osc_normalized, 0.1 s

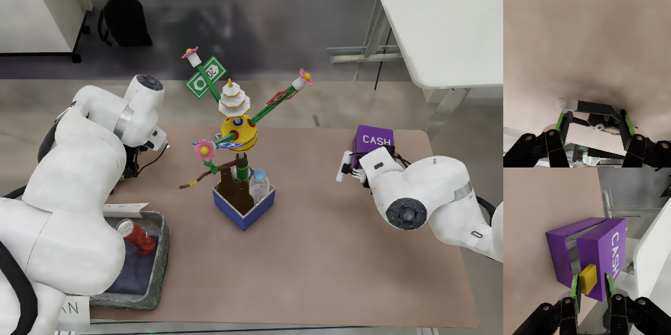R 544 -366 111, 74 -18 -65, 63 -15 76, 33. L 592 382 14, -20 46 -87, -87 -49 -6, 64. Camera 28 -5 952, 51 -2 -86, -2 -100 0

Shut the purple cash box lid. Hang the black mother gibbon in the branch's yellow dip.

[-0.012, 0.017, -0.052, -0.014, -0.054, -0.003, 0.25, 0.000, 0.000, 0.000, 0.000, 0.000, 0.000, 0.47]
